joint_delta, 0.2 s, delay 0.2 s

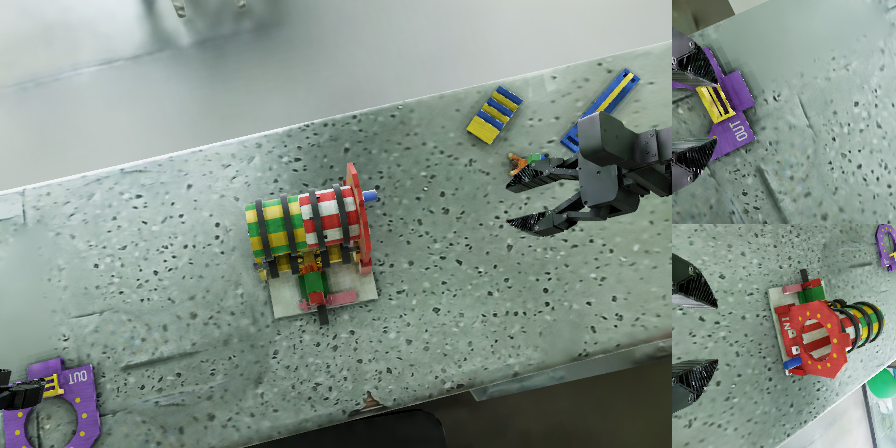R joints -53 -91 56 -111 -46 20 62, 400 -314 198, 13 63 -77, 97 -23 -2, 45. L joints -119 104 -113 -125 91 81 0, 284 413 115, 18 -17 -97, -38 -92 9, 46. Camera 148 -13 1018, 31 -5 -95, -17 -99 0

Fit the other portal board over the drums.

R478492474470528573513501 L546516483582732484788499
